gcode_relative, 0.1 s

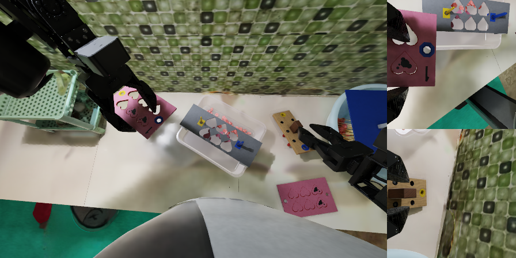R 297 -302 105, 74 19 -65, 26 -97 1, 36. L 260 208 239, -37 -29 -88, -81 56 16, 68. Camera 144 44 607, 26 8 -96, 6 -100 -6

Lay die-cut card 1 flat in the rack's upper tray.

T1 G91 G1 X0.0 Y0.0 Z0.0 A0.0 B0.0 C0.0 S35.8
T2 G91 G1 X-0.6 Y3.8 Z2.6 A0.0 B0.0 C0.0 S27.0
